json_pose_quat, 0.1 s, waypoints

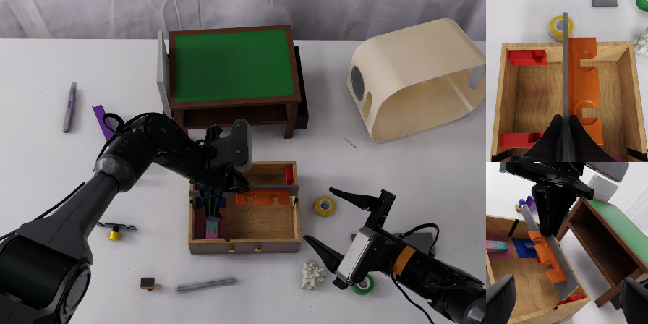R 295 -118 176, 60 76 -25, 75 -43 50, 80. L 370 19 128, 3 -60 -80, -100 -3 -1, 4. Camera -9 8 972, 45 1 -89, 2 -100 0
{"right": {"position": [0.295, -0.118, 0.176], "rotation": [0.107, -0.593, -0.523, -0.603], "gripper": 0.080}, "left": {"position": [0.370, 0.019, 0.128], "rotation": [0.216, 0.679, -0.663, 0.229], "gripper": 0.004}}

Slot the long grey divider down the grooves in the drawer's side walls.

{"right": {"position": [0.295, -0.117, 0.177], "rotation": [0.111, -0.594, -0.521, -0.603]}, "left": {"position": [0.368, 0.019, 0.117], "rotation": [0.217, 0.685, -0.658, 0.224], "gripper": 0.000}}
